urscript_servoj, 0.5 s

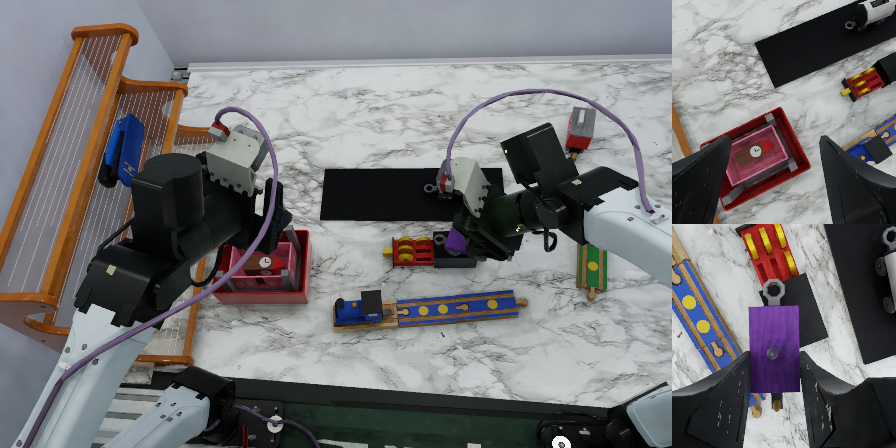R joints 28 84 58 -32 -25 -37, 277 -92 104, 20 61 -76, 95 -31 1, 38. L joints -18 46 55 -38 5 4, 252 211 245, 80 -34 -49, -40 -92 -2, 70. Camera -128 5 865, 49 14 -86, 8 -99 -12
servoj([0.4929, 1.4583, 1.0134, -0.5535, -0.4339, -0.6423]) # right
rq_move(141) # right
servoj([-0.3153, 0.8066, 0.9609, -0.6627, 0.0843, 0.0729]) # left
rq_move(45) # left

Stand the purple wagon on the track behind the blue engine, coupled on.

servoj([0.5564, 1.5220, 0.9672, -0.5320, -0.7527, -0.9765]) # right
rq_move(255) # right
servoj([-0.2408, 0.7078, 0.9941, -0.9743, -0.0369, -0.0335]) # left
rq_move(44) # left
